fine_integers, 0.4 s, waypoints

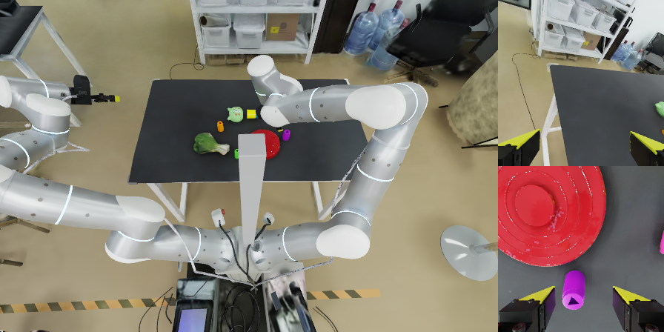R 572 -186 93, 0 -31 -95, 100 1 0, 57. L 618 595 216, 57 -49 -66, -32 -87 37, 85. Camera -182 -13 1023, 49 -2 -87, -1 -100 1
57209,-18585,9321,20380,20572,-3279,5669,61839,59494,21641,24869,-2419,9189,8500

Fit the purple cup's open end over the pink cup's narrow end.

55809,-18568,9521,19361,19766,-4595,5768,61824,59448,21728,24841,-2371,9155,8500
